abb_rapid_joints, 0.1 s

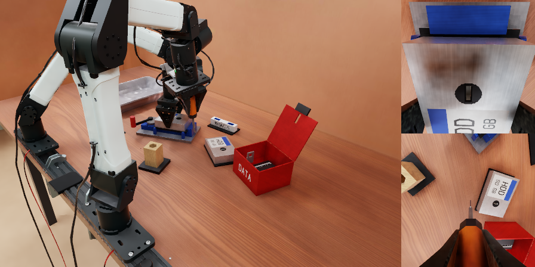R joints 18 90 78 -66 0 -60, 308 -151 181, 19 6 -98, 96 -22 17, 24. L joints -31 132 107 -65 0 32, 384 29 55, 0 1 -100, -88 -47 -1, 73. Camera -183 -695 521, 60 62 -50, 72 -70 0
T_ROB_R: MoveAbsJ [17.8,90.3,77.6,-65.6,-0.1,-60.2], vmax, fine, tool0;
T_ROB_R: g_MoveTo 23.7;
T_ROB_L: MoveAbsJ [-31.1,132.0,106.6,-65.1,-0.2,32.5], vmax, fine, tool0;
T_ROB_L: g_MoveTo 73.4;

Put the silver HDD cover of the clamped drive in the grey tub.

T_ROB_R: g_MoveTo 0.0;
T_ROB_L: g_MoveTo 32.5;
